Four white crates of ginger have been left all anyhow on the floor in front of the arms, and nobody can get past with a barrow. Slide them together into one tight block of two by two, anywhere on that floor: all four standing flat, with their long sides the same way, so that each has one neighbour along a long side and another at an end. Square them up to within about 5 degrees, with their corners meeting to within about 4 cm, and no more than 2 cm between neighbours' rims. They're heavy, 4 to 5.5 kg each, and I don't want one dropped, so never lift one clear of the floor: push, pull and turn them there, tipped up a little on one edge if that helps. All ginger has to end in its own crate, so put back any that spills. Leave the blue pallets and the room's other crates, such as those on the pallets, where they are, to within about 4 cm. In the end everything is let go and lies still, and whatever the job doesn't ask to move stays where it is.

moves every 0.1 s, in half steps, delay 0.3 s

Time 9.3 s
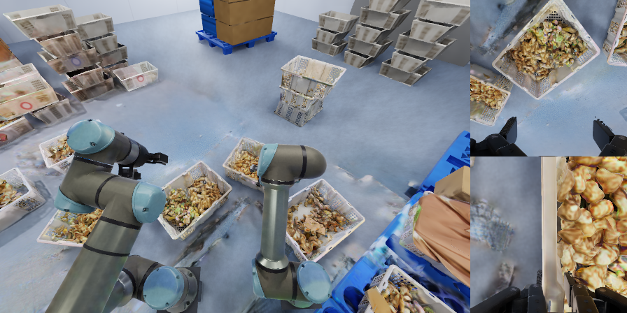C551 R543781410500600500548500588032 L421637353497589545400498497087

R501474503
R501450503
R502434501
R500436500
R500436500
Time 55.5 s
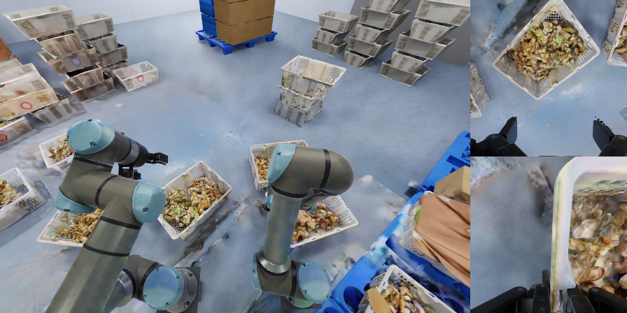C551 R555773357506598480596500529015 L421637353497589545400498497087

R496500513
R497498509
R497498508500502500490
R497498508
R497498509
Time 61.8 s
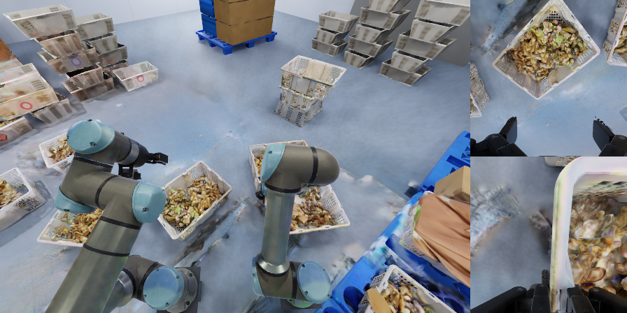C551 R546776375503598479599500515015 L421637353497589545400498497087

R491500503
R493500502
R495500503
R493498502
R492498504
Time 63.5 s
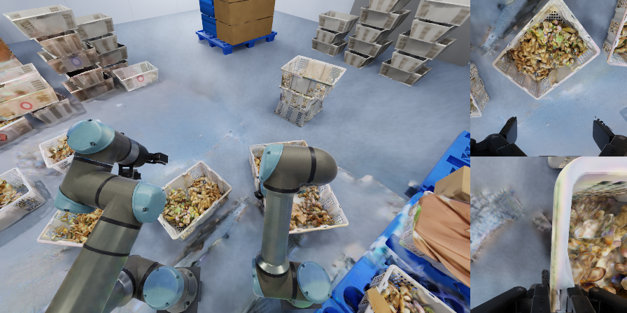C551 R544776376503598479599500514015 L421637353497589545400498497087

R500494500500500500519
R500500500500500500511
R500500500
R499506502
hold
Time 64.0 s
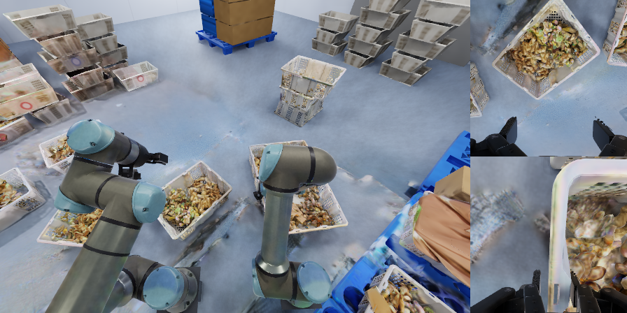C551 R544777376503598479599500514034 L421637353497589545400498497087

hold
R499482502500500500540
R500462506500500500540
R499446510500500500540
R498446512500500500540
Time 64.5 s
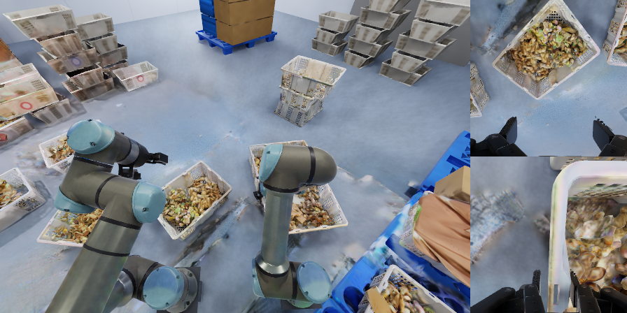C551 R544777376503598480599500514035 L421637353497589545400498497087

R498448512500500500529
R498446512500500500517
R498446512500500500505
R498446512
R499466508
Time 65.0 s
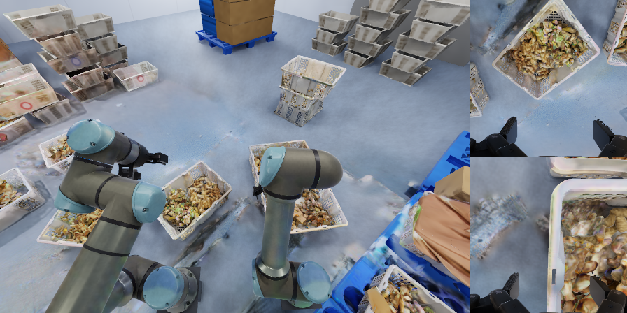C551 R543765378503598479599500514088 L421637353497589545400498497087

R499484502
R500498500
hold
hold
hold
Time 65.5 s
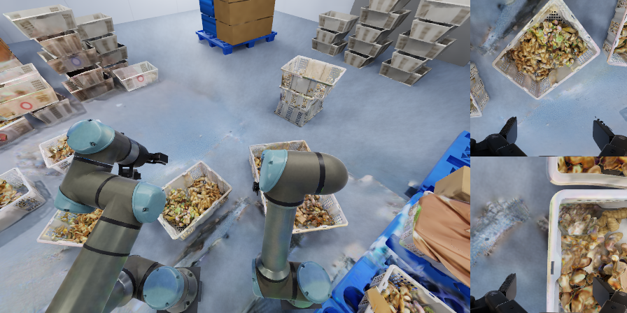C551 R543758380503598479599500514088 L421637353497589545400498497087

R522466478500510500500
R544434456500520500500
R562410440500526500500
R562412440500526500500
R562410440500526500500
R562410440500526500500
R562410440500526500500
R562412440500526500500
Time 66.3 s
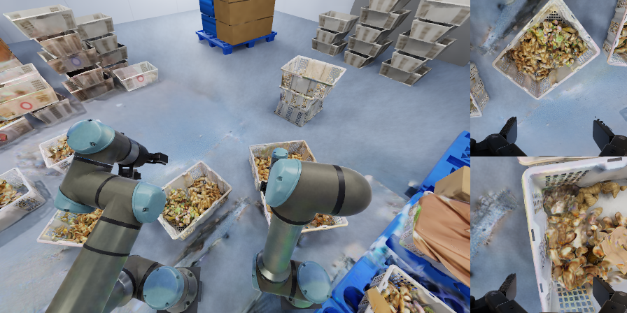C551 R553743370499598479600500498088 L421637353497589545400498497087

R560412440500526500500
R560412440500526500500
R560412440500526500500
R562412438500526500500
R562412440500526500500
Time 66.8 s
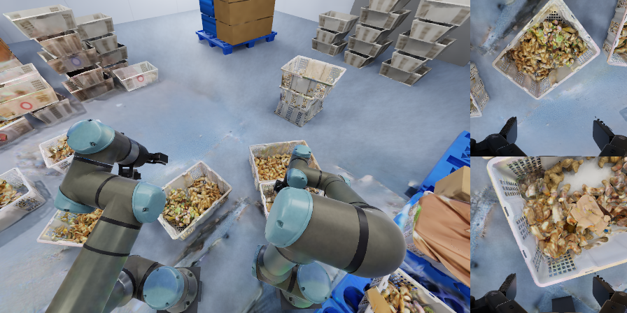C551 R567722356495598480598500478088 L421637353497589545400498497087

R562410440501526498500
R561410442501526498500
R562410440500526500500
R564410441500526500500
R562410440500526500500
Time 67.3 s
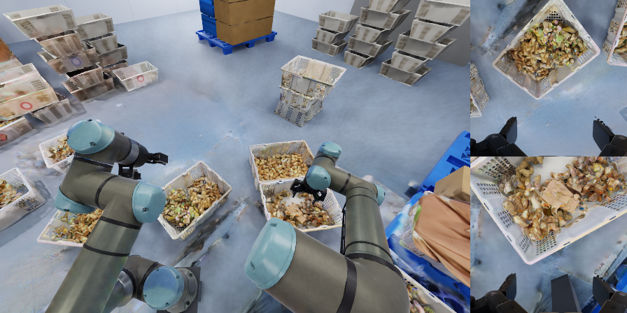C551 R581702342491598481591500458088 L421637353497589545400498497087

R562412440500526500500
R561412442500526500500
R562412440500526500500
R562410440500526500500
R562410440500526500500
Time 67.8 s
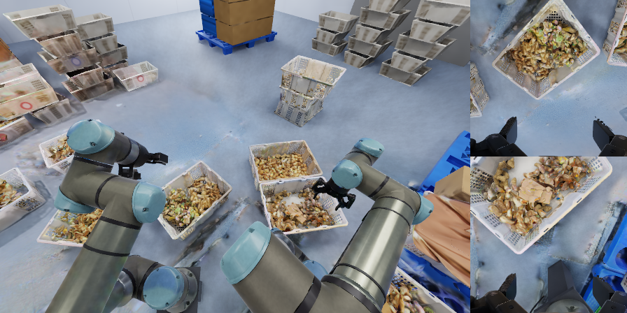C551 R595681329488598484580500440088 L421637353497589545400498497087

R562410440500526500500
R562412440500526500500
R562412440500526500500
R562412440500526500500
R562412440500526500500
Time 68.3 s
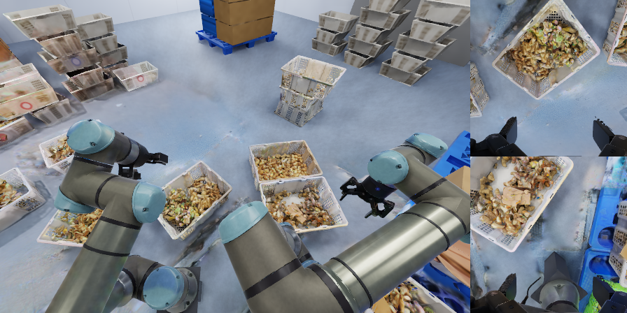C551 R610658314484598487565500424088 L421637353497589545400498497087

R562412440500526500500
R562412440500524500500
R562412440500524500500
R562412438499526502500
R538446460499518502500
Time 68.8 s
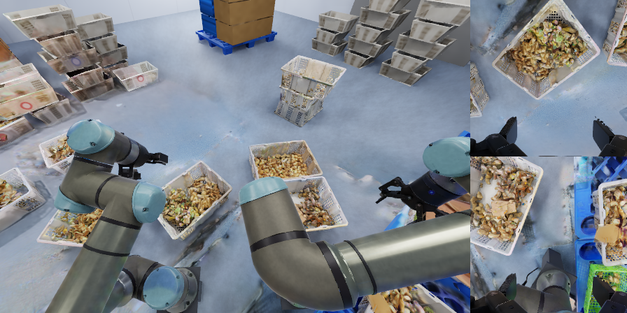C551 R623640302482598490549500413088 L421637353497589545400498497087

R516478482500508500500
hold
hold
hold
L502502507
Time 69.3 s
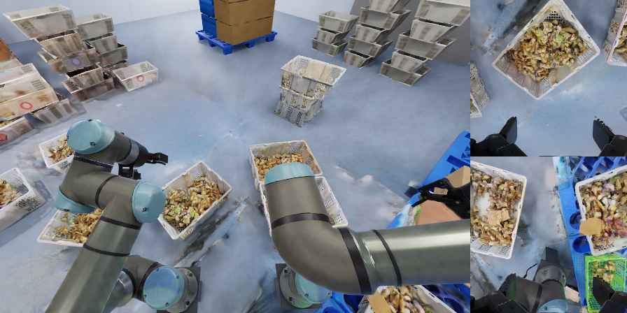C551 R632627293481598493537500407088 L421637353497589545400498497087

L505508523497504501500
L510518547495510503500
L513532574495516503500
L516546598493518502500
L514564616492522504500
L511584632491526503500
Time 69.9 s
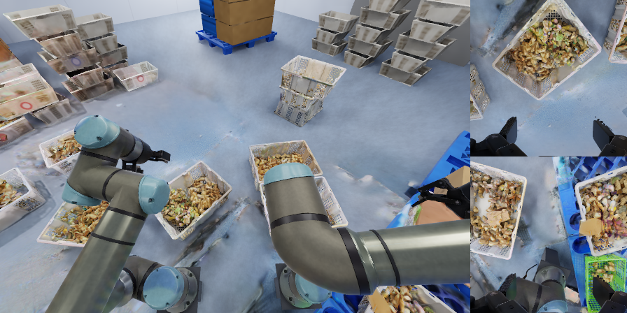C551 R632627293481598493537500407088 L422639359498590544400497501087

L504608642491530503500
L495630648491532501500
L485652647491534501500
L474672641494534500500
L466690630494534500500
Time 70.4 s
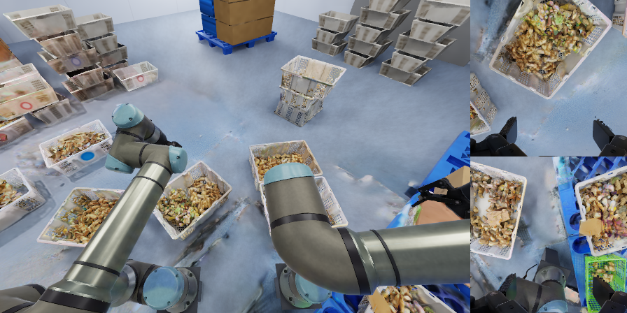C551 R632627293481598493537500407088 L424658387504593537402495521087

L456706614496534499500
L450714593497534497500
L446718573499532496500
L447714552499530496500
L449704532501526496500
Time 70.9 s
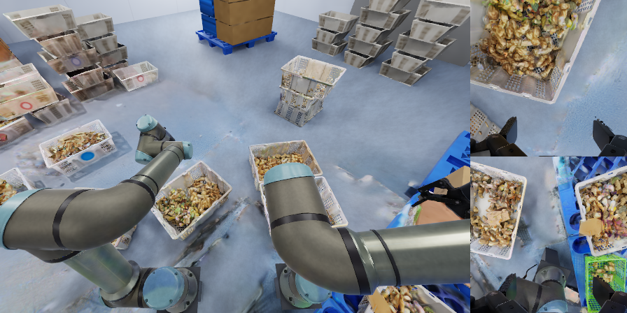C551 R632627293481598493537500407088 L418700417513594531412497547087

L455686517501524496500
L461662504504520495500
L467634498501518496500
L477600492501512496500
L487562496501508498500
